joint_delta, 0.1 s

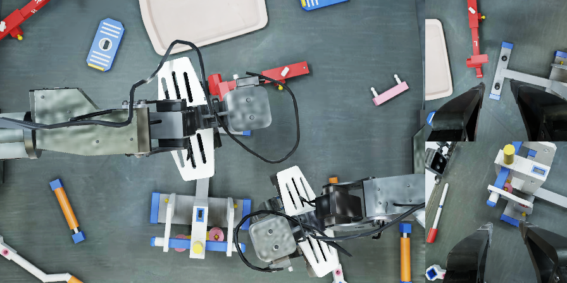R joints 9 -9 37 24 27 -27, -110 -84 138, -28 54 -79, 93 35 -9, 31. L joints 5 9 0 8 59 -10, 65 1 192, 15 -37 -92, -97 -21 -7, 30. Camera 3 6 871, 3 -2 -100, 0 -100 2

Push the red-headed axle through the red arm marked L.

R554511524540432517501 L525560422479547524499
